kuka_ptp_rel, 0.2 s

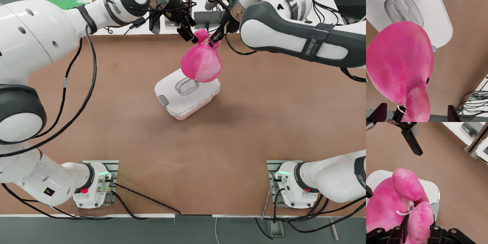R joints 23 2 16 -104 3 130 -10, 519 -90 411, 25 27 -93, 74 -67 0, 29. L joints -31 18 -8 -86 -33 126 -118, 542 -11 431, 1 -62 -79, 100 5 -3, 84. Camera -6 35 932, 32 1 -95, 0 -100 -1

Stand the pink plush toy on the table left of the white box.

R: PTP_REL {A1 -0.03, A2 0.15, A3 0.01, A4 0.10, A5 0.11, A6 0.20, A7 -0.11}
R: GRIP(0.6)
L: PTP_REL {A1 -0.32, A2 0.73, A3 -0.11, A4 0.28, A5 0.11, A6 0.61, A7 0.22}
